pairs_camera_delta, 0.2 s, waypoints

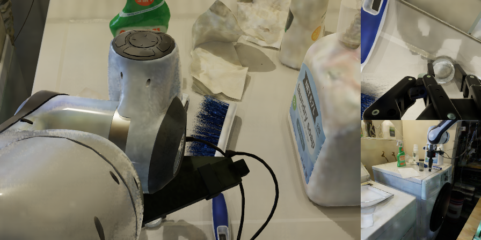R -44 145 868, -1 67 74, -89 33 -31, 32. Camera 756, 1 -67 -74

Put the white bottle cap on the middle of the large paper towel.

position x=-14 y=-14 z=-29 rotation rx=+0.1 ry=+0.0 rz=+0.0 grip=-32
